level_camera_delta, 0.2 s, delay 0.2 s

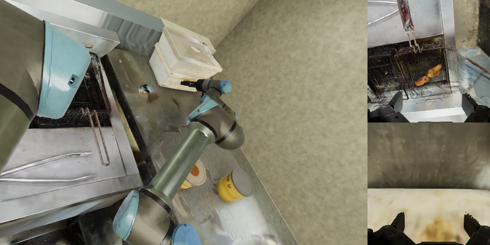R 538 700 1168, -33 73 61, -88 0 -48, 88. L -223 358 380, -15 88 45, -95 0 -32, 88. Camera 776, 43 58 68, 80 -60 0

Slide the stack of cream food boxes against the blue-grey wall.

R496500502500500500500
